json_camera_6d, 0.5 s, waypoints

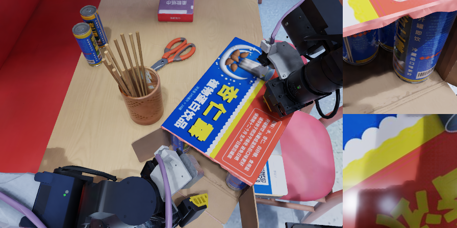R 215 -27 503, -10 22 97, 91 -37 17, 0. L 40 131 460, 80 -9 59, 47 69 -54, 62. Camera 581, -5 -51 -86
{"right": {"position": [0.215, -0.027, 0.503], "rotation": [-0.401, -0.902, 0.160, 0.911, -0.374, 0.175], "gripper": 0.000}, "left": {"position": [0.040, 0.131, 0.460], "rotation": [0.363, -0.715, -0.597, 0.474, 0.694, -0.542], "gripper": 0.062}}

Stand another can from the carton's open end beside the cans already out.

{"right": {"position": [0.215, -0.027, 0.503], "rotation": [-0.405, -0.899, 0.164, 0.909, -0.378, 0.175], "gripper": 0.000}, "left": {"position": [0.073, 0.148, 0.484], "rotation": [0.324, -0.669, -0.668, 0.327, 0.742, -0.585], "gripper": 0.061}}
